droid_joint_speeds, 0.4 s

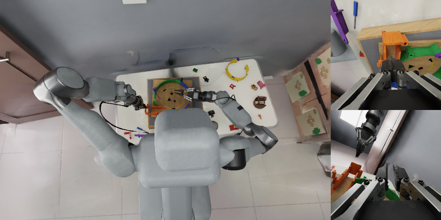R joints -48 42 -11 85 34 45 -47, 413 -36 263, 19 98 9, 87 -21 45, 14. L joints -71 -59 142 -119 111 -1 -19, 339 162 195, -1 -37 -93, 100 -5 1, 0. Camera -43 50 1316, 31 -1 -95, -5 -100 0

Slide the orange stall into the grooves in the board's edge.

[0.00, 0.00, 0.00, 0.00, 0.00, 0.00, 0.00, 0.86, 0.33, 0.15, 0.13, 0.29, 0.17, 0.38, 0.04, 1.00]
